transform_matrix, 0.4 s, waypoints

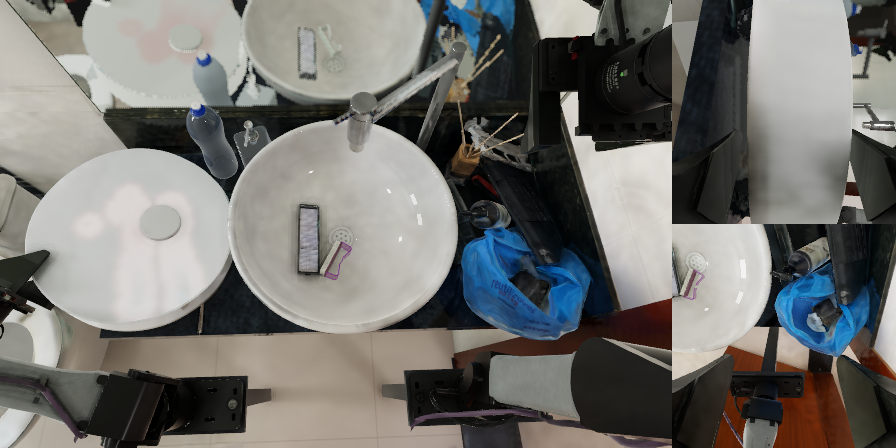R 272 -278 428, 41 1 -91, 1 -100 0, 84. L 238 490 104, 90 -41 -11, 6 -14 99, 87. Camera 20 0 811, 37 -3 -93, -3 -100 2
right matrix: 0.911 0.011 0.413 0.272 0.009 -1.000 0.006 -0.278 0.413 -0.002 -0.911 0.428; gripper: 0.084
left matrix: 0.421 0.064 0.905 0.238 0.902 -0.135 -0.410 0.490 0.096 0.989 -0.115 0.104; gripper: 0.087

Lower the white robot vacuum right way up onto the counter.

right matrix: 0.911 0.011 0.413 0.272 0.009 -1.000 0.007 -0.278 0.413 -0.002 -0.911 0.428; gripper: 0.085
left matrix: 0.243 0.069 0.968 0.193 0.961 -0.154 -0.230 0.530 0.133 0.986 -0.104 0.117
